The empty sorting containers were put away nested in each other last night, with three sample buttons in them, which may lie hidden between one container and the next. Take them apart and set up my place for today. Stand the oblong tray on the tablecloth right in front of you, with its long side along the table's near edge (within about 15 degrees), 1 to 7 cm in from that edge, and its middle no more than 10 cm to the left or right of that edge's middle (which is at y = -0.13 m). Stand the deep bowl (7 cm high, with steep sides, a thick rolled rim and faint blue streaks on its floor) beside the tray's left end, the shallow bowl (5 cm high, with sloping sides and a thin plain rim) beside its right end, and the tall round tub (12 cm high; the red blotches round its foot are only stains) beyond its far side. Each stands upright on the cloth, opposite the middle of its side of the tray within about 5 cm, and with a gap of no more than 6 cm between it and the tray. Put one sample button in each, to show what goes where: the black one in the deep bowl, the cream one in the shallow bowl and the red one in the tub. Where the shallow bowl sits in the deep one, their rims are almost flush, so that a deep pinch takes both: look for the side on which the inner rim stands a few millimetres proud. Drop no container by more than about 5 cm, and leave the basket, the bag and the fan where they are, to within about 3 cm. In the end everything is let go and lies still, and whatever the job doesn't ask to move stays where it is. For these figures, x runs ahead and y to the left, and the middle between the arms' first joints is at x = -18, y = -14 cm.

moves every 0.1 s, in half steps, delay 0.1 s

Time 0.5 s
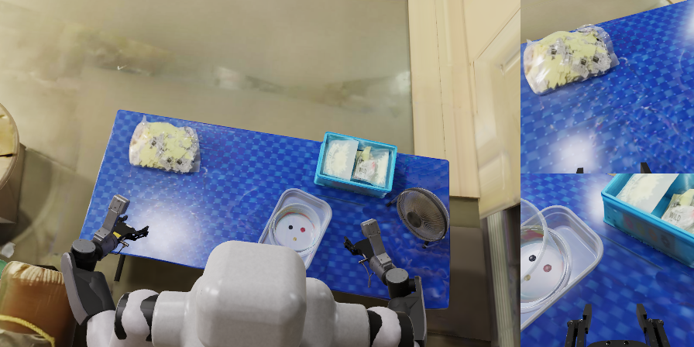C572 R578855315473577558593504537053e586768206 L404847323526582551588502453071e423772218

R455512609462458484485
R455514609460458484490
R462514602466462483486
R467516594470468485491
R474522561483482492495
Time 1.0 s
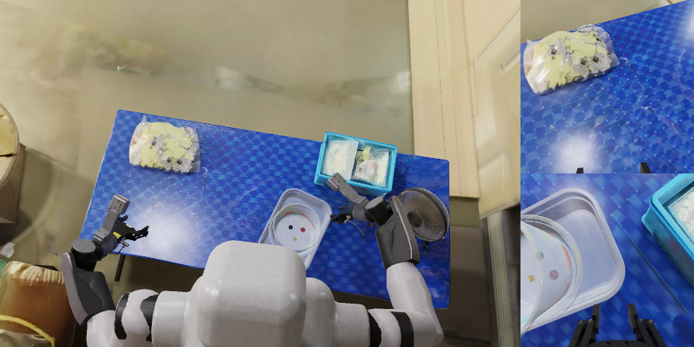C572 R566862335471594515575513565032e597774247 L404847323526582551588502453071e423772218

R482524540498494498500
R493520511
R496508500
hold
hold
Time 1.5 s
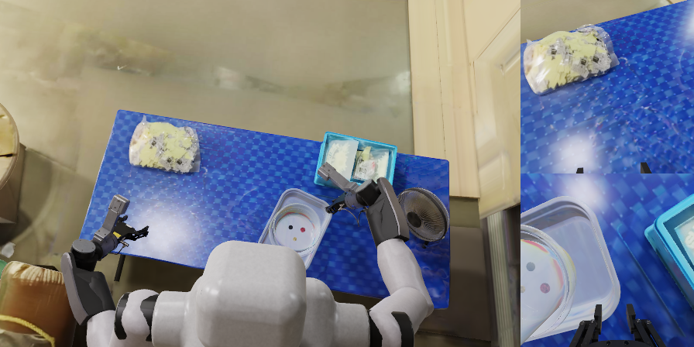C572 R564866341472596510572514568029e593774261 L404847323526582551588502453071e423772218

hold
R495518507
R491534509
R486542505
R488540505
R488534503498500500493
R490530503498500500493
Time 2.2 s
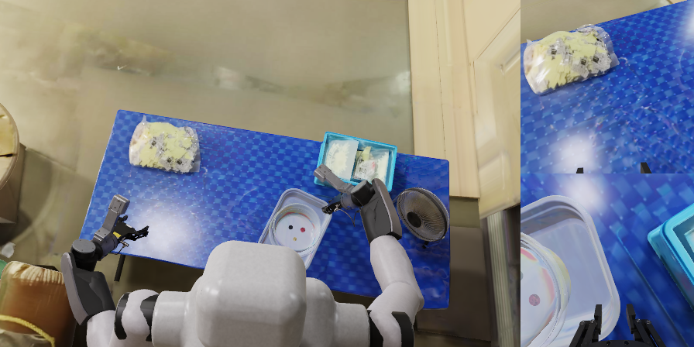C572 R561874342472596510572514568028e588775264 L404847323526582551588502453071e423772218

R492518503500500500474
R496508502500500500477
R500502500500500500488
hold
hold
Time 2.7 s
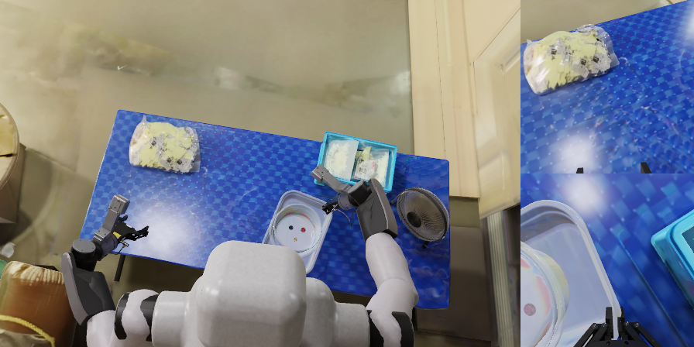C572 R560877343472596510572514568004e586776266 L404847323526582551588502453071e423772218

hold
R500482496500492500497
R499462492500486500497
R495464472500510500497
R491476451500536500497
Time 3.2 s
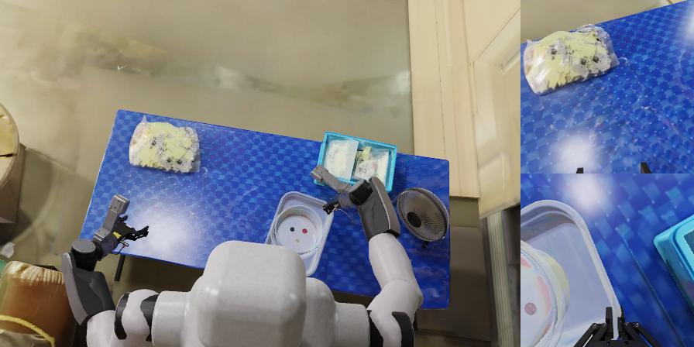C572 R560873342473596509570513570004e587776262 L404847323526582551588502453071e423772218

R482492417498552502497
R478498406500560502497
R471502396498562504497
R471502394499564506497
R474502398499564506497
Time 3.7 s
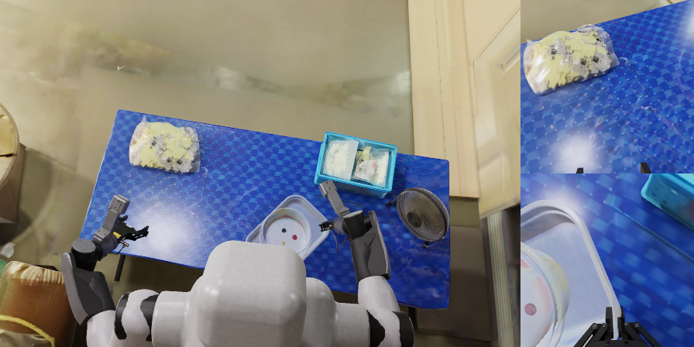C572 R559870324482596522595511529004e576781235 L404847323526582551588502453071e423772218

R472502398499564506497
R472500400499566506497
R472498402499566506497
R475500408499562506497e430450423
R479502416500554504497
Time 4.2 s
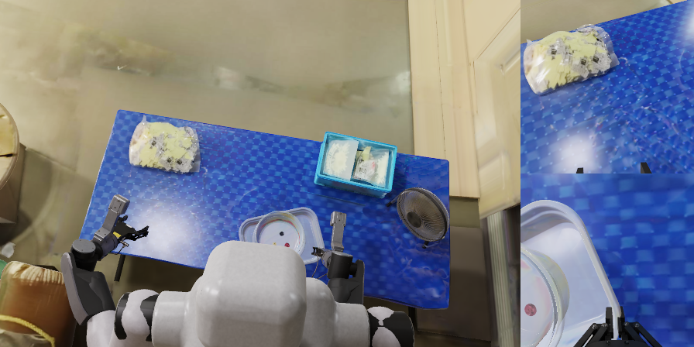C572 R554870302495596529595513472004e545777210 L404847323526582551588502453071e423772218

R490518441498530500497
R489534467498514500497
R493532493e532508499
R492524499e544510502
R501512506
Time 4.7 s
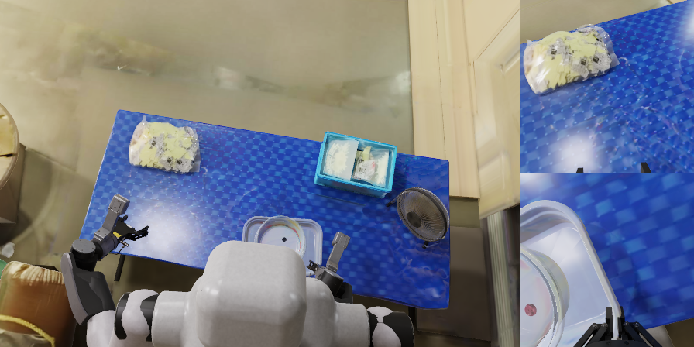C572 R552876291501596529587514452004e544772203 L404847323526582551588502453071e423772218

R502504504
hold
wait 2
R500492502500504502497
R498482502500510502497
R498492502502512500497
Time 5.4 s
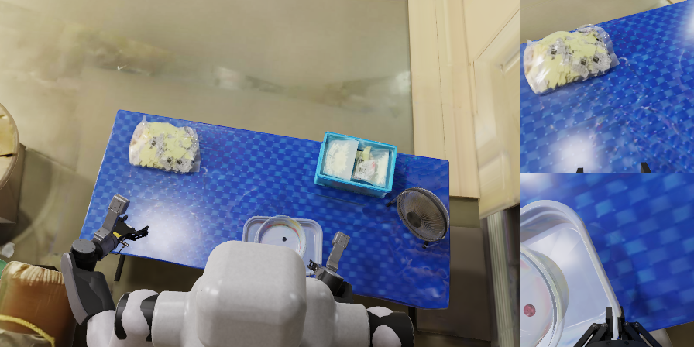C572 R552876291501596529587513452004e548773203 L404847323526582551588502453071e423772218

R494510501500512502497e520504502
R498514498500506500523e540508502
R500504504500498498523
R498502500500498500518
Re512502499
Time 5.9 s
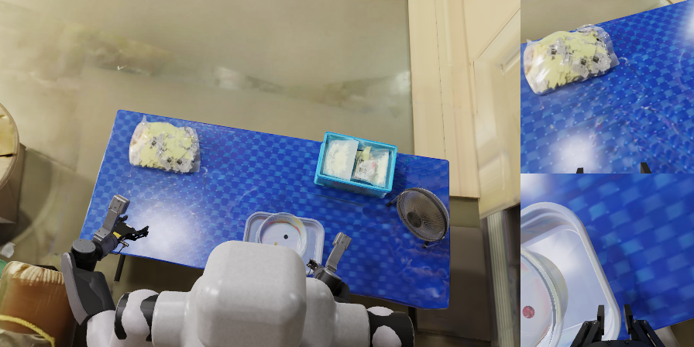C572 R552877292503596529583513446024e550773203 L404847323526582551588502453071e423772218

hold
hold
hold
hold
R499480492
R499458488
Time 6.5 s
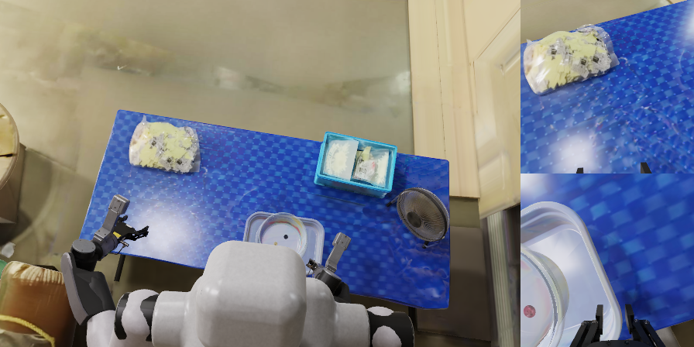C572 R552876292503596529584514447026e552773202 L404847323526582551588502453071e423772218

R494430484
R490414485e528470459
R480396504506486497500e555476464
R480384522511468491500
R466390542513458491500
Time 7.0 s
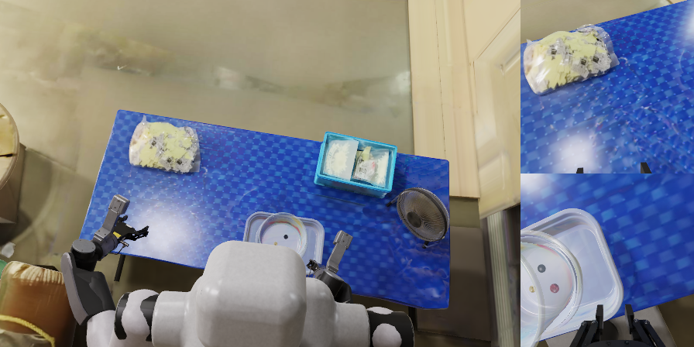C572 R550857291503595531587513453026e557768196 L404847323526582551588502453071e423772218

R461404552515454488500
R458436561517452488500e576524539
R460462562517450488500e586528556
R477496547509470493500
R489520535504490498500
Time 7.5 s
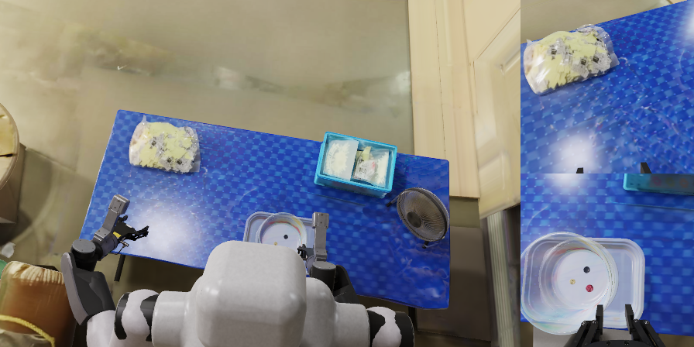C572 R540840303497591542599507490026e571770200 L404847323526582551588502453071e423772218

R496518517
R499506508
R498500502
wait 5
R499514508
R497530514
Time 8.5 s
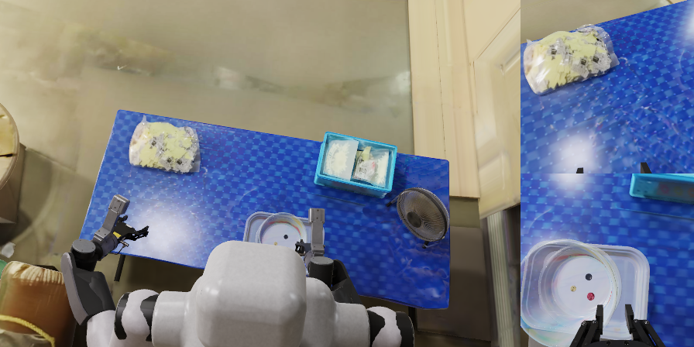C572 R539843306497590543600507493026e573773205 L404847323526582551588502453071e423772218

R498536518
R498534518
R498530516
R497528512
R499516508500500500474
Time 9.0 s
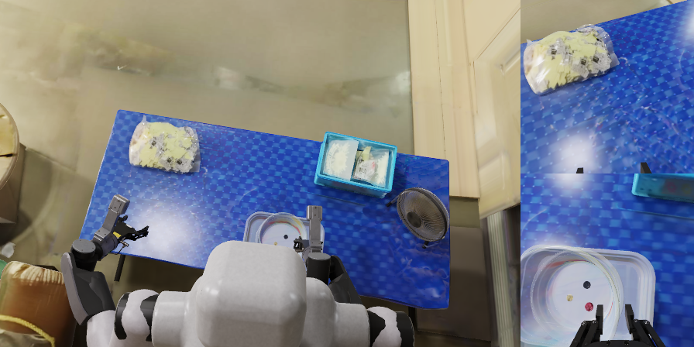C572 R539851310497590543600507493026e573776209 L404847323526582551588502453071e423772218

R498506504500500500474
R498502502500500500485
hold
hold
hold
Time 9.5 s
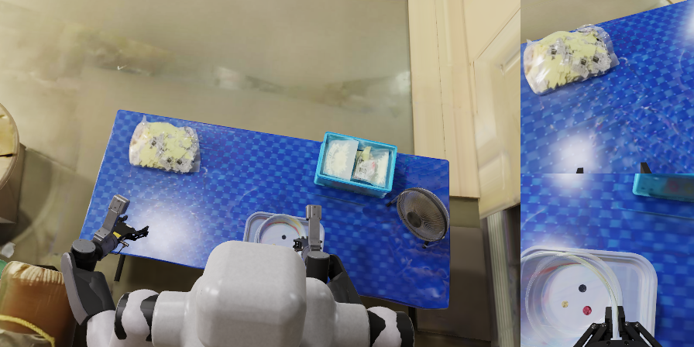C572 R539853311497590543600507493005e572776210 L404847323526582551588502453071e423772218

hold
R500478500
R500458500
R500436502
R500428502
R500434524502492502496
R500446542502480502496
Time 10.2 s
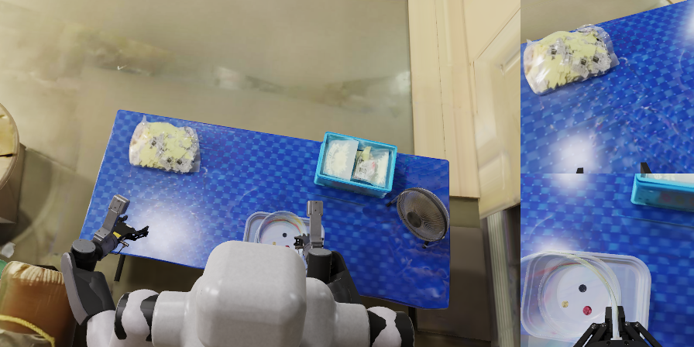C572 R538841311496591542600507495005e572776211 L404847323526582551588502453071e423772218

R504468582502460500496e581522602
R505484610502444500496e628508656
R521494631505438493496
R522498635505436493496
R522500637505436493496
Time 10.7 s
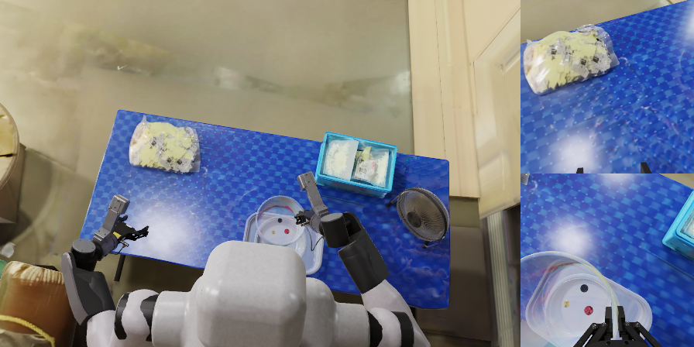C572 R535837331475590535592511537005e592775240 L404847323526582551588502453071e423772218

R528498640507438493496
R526496638505438493496
R524496638505438493496
R518524623506448495496
R512558603504458496496
